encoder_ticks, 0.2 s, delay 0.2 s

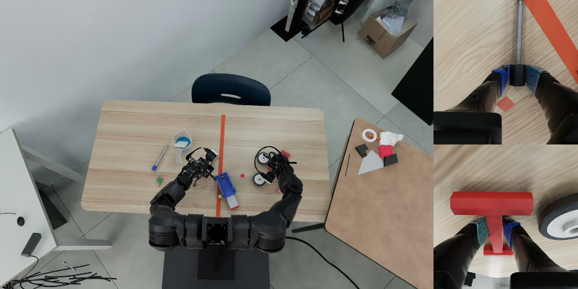R joints 46 31 -79 31 -75 26 29, 336 -290 13, 20 -15 -97, 58 81 0, 14. L joints -28 -14 52 53 -28 -8 40, 324 53 19, 32 -26 -91, -66 -75 -1, 18. Camera -41 -6 1324, 35 1 -94, 2 -100 -1
2566,2397,1145,2400,1200,2348,2376,14,1725,1887,2638,2655,1726,1954,2498,18

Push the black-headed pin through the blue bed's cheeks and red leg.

2566,2397,1145,2400,1200,2348,2376,0,1721,1891,2640,2643,1726,1947,2496,0
